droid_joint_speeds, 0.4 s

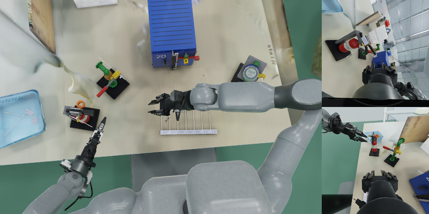R joints 40 56 -92 113 84 -21 -7, 379 115 174, 6 66 -75, 100 -9 -1, 33. L joints 30 25 64 -131 -142 -16 37, 327 305 242, 87 -38 -30, 16 -37 92, 39. Camera 109 85 1492, 20 -1 -98, -8 -100 0

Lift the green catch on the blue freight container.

[0.19, -0.20, -0.17, -0.18, -0.20, 0.09, -0.48, 0.62, -0.01, -0.34, -0.25, -0.07, 0.34, -0.26, -0.54, 0.52]
